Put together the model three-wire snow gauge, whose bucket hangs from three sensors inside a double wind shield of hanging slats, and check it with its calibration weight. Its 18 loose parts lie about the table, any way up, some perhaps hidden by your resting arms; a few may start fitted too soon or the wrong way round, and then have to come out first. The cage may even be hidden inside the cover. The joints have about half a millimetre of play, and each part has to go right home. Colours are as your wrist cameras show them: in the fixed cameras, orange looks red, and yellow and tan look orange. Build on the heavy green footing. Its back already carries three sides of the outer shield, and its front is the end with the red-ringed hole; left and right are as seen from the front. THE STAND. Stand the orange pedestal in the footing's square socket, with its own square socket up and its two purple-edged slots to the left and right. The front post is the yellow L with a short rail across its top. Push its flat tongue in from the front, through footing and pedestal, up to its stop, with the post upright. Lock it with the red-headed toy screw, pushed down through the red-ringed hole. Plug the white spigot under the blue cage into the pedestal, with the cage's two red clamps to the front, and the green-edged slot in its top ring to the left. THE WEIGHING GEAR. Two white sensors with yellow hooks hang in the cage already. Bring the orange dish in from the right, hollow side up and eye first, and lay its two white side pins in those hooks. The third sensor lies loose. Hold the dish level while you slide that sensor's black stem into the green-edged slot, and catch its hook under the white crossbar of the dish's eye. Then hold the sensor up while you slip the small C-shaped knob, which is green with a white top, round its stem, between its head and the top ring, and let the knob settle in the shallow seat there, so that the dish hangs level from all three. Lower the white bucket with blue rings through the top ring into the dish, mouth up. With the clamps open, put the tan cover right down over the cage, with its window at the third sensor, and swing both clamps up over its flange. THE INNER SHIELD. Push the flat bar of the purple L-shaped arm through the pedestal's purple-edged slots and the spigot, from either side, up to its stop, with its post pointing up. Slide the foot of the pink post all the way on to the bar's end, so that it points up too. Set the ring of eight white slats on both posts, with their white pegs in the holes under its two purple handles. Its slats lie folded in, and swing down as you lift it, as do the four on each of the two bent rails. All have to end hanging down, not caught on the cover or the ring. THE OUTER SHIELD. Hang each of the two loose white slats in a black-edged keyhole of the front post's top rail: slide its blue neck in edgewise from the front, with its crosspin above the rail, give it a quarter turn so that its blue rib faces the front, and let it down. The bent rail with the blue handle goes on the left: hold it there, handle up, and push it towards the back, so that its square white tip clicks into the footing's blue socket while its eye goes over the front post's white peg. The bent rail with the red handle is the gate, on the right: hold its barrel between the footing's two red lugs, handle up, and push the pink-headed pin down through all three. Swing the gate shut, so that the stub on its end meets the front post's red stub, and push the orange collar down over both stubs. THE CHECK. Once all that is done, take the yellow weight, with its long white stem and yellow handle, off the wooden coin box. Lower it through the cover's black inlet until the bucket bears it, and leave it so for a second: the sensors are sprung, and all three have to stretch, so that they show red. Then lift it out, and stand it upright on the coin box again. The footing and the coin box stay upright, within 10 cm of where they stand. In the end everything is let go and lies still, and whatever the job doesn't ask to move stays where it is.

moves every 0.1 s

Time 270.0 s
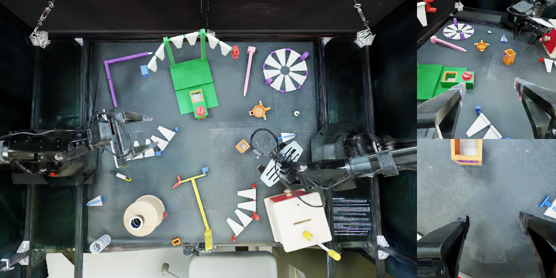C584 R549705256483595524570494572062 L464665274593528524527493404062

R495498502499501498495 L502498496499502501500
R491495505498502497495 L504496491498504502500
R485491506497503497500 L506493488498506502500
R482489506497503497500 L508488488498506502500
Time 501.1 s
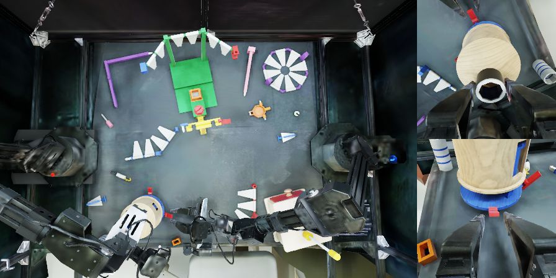C584 R468706207404525515515499599024 L451669210501600499450500413036

L499481500
L499480500
L499480500
L499480500
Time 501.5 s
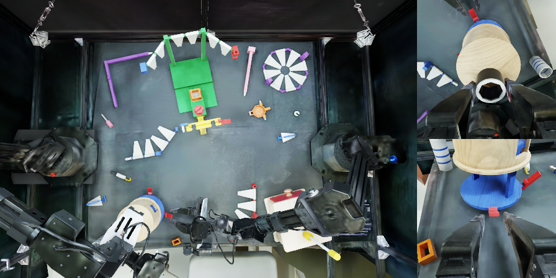C584 R468706207404525515515499599024 L451662210501600499450500413036

L499480500
L499480500
L500480500
L499481500
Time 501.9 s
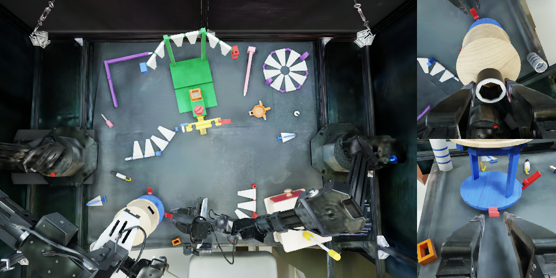C584 R468706207404525515515499599024 L451655210501600499450500413036

L500488499
L499496499
hold
hold
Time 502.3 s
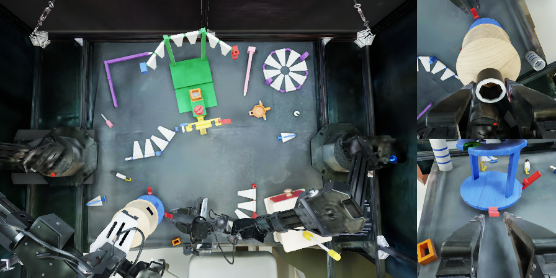C584 R468706207404525515515499599024 L451652210501600499450500413036

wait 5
R505498500
R511497498
R516495496
R518491494
R518488495
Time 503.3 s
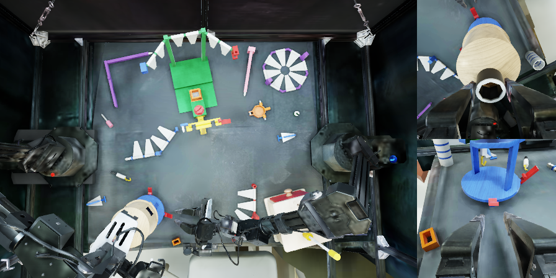C584 R473706206405526515515498599024 L451652210501600499450500413036

R513490497
R509488495497498500500
R506485493496496500500
R505482489495495499500
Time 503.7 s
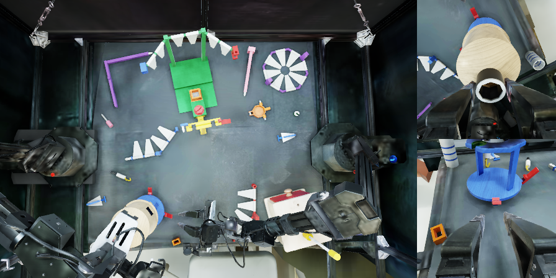C584 R475703204404526512512500599024 L451652210501600499450500413036

R505482489495495499500
R506483488495494499500
R507483488496494499500
R506487491497496499500
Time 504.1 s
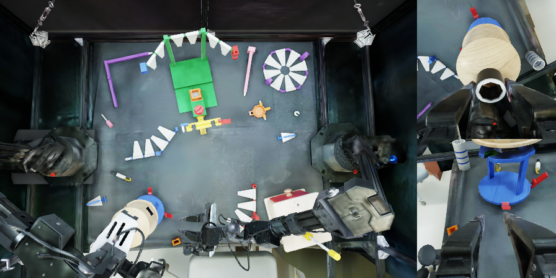C584 R476699201404528505506504600024 L451652210501600499450500413036

R505486490496496499500
R505485489496495499500
R505482488496494499500
R505482488496494498500
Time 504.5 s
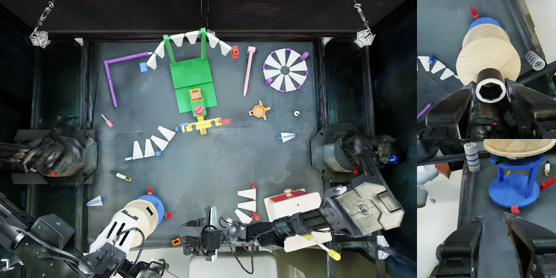C584 R477694197405530498501508600024 L451652210501600499450500413036

R505482489496494498500
R504483490496494499500
R504485492496495499500
R505485493496495498500
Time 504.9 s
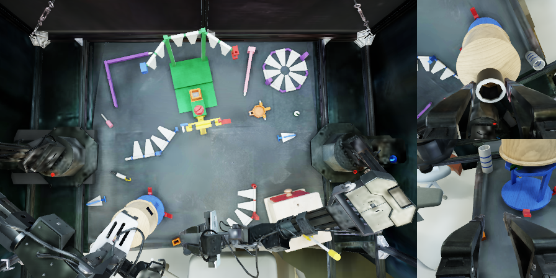C584 R478690193406532490493512599024 L451652210501600499450500413036

R506483494497495498500
R507483495497495498500
R506483495497495498500
R506484496497495498500
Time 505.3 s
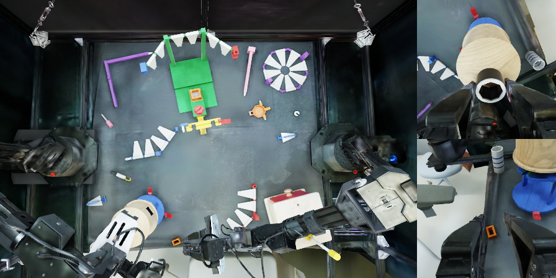C584 R481685189408534482486515598024 L451652210501600499451500413036

R505484497497495498500
R505484498497495498500
R503489501498497499500
R505489502498498499500
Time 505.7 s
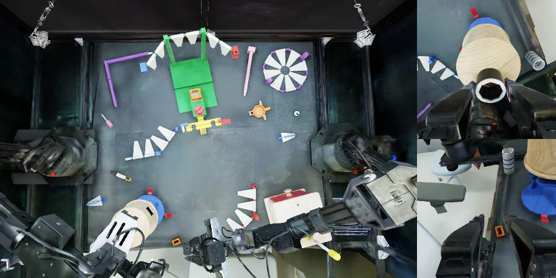C584 R482681186410535475480518596024 L451652210501600499451500413036

R507487501498497498500
R508484500498496498500
R508484500498496498500
R508485500498496497500
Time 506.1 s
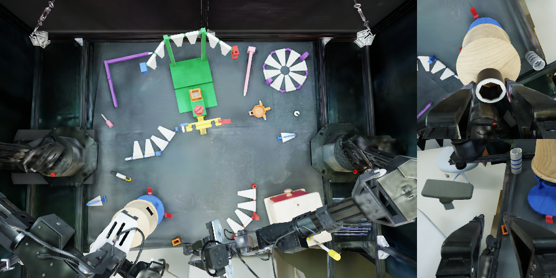C584 R485677185412536470476519595024 L451652210501600499451500413036

R508485500499495497500
R509485500499495497500
R507487502498497498500
R508487503498497498500
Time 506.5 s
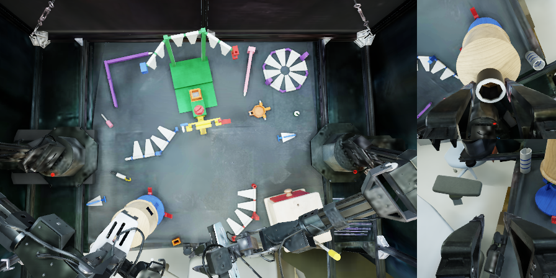C584 R488672183415538463469522593024 L451652210501600499451500413036

R510489503499497498500
R510487504500496498500
R511488504500496497500
R511488504500496497500
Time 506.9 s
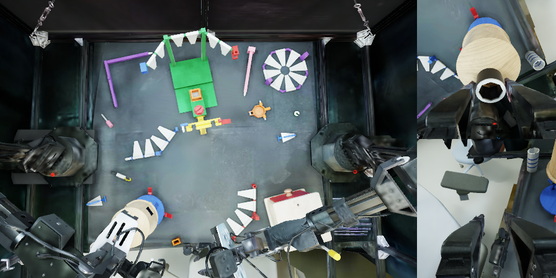C584 R491668182418540459465522591024 L451652210501600499451500413036

R511488503500497497500
R512489504500497497500
R512488503499497497500
R512489504500497497500 L505499501500499500490
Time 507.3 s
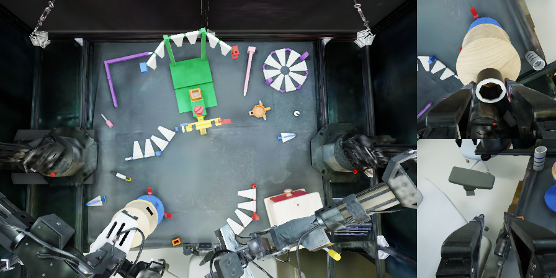C584 R496663181422543454460523589024 L451652210501600499451500413036

R512491506501497497500 L510499502500497500490
R513491508501497497500 L513498502500496500490
R513492508501497496500 L515498504500494500490
R513491508502497496500 L516498505500494500490
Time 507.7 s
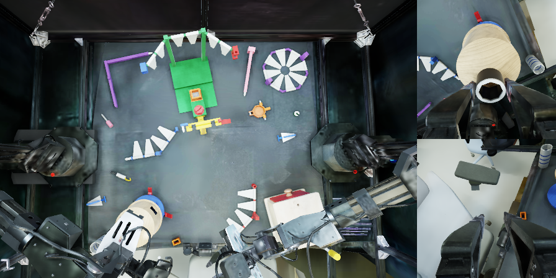C584 R501659182426546450456524587024 L454652211501600499454500411036

R513493507502497496500 L515498505500494500490
R513492507503497497500 L515497504500494500490
R513493507502497497500 L515498504500494500490
R513494508502498497500 L515498505500495500490
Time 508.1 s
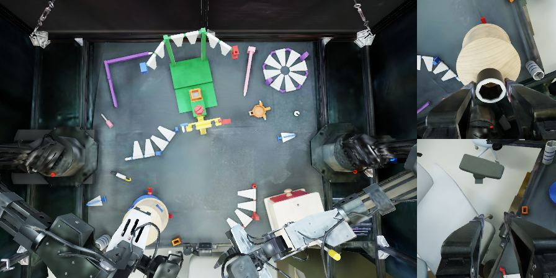C584 R506655183430549448452522585024 L459652212501600499460500408036

R513495509502498497500 L515498506500495499490
R513496510502498497500 L515498507500494499490
R513496511502498497500 L516498507500494499490
R513497511502499496500 L515498507500494500490
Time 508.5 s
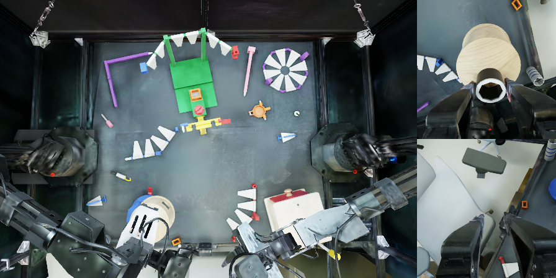C584 R510652185433552447449521584024 L464651213501600500465500406036

R514497510503499496500 L516498507500494500490
R514497509503498496500 L516498507500494500490
R513498510503498496500 L514498507500495499490
R513499511502499496500 L514499507500495499490
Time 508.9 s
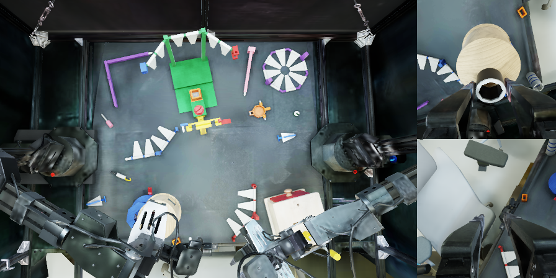C584 R515650187437556446447520583024 L469652215501600500471500404036

R512500512503500497500 L515499508500495499490
R513499512503500497500 L515500508500494499490
R513500512503500496500 L515500509500494500490
R513500512503500496500 L514500508500495500490
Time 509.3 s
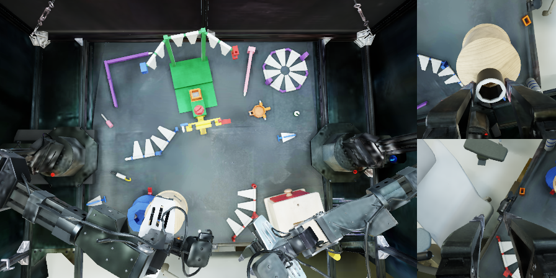C584 R520648191439559447446517582024 L473652217501600500477500403036

R513501512503500496500 L514500508500495499490
R512501512503500496500 L515500508499494499490
R512502512503500495500 L515500508499495499490
R512502513502500495500 L514502507500496499490
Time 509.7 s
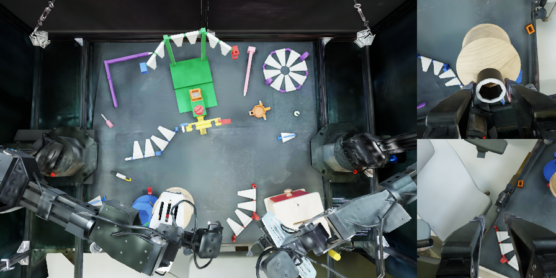C584 R525646194441563449445516582024 L478653220501600500482500402036

R512503513502501496500 L513504505500496499490
R511503513503501496500 L512505503500497499490
R512504513504501496500 L513506504500497499490
R512504513503501496500 L513506505499497499490
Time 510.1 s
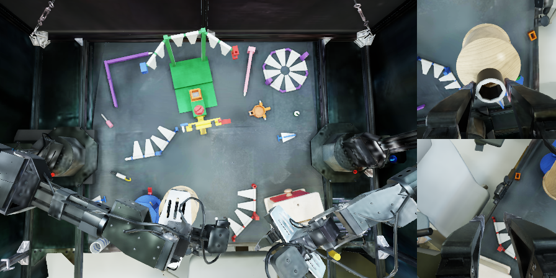C584 R529645198443566451445513582024 L482656220501600500485500401036

R512503513503501496500 L514506505499496499490
R511504513503501495500 L514506504500496499490
R511504513503501495500 L513505504500497499490
R511504514503502496500 L511506502
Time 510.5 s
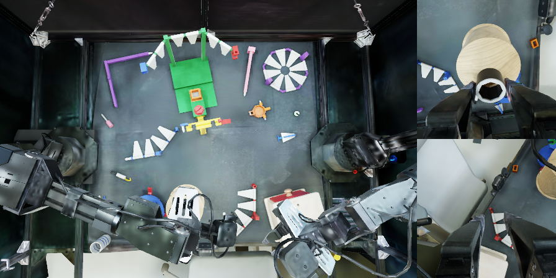C584 R534644202445569453445511582024 L486660221500600500488500401036

R511505514504502496500 L510507502
R511506513504502495500 L510508501
R511506513503502495500 L510508501
R511506513503502495500 L510508501
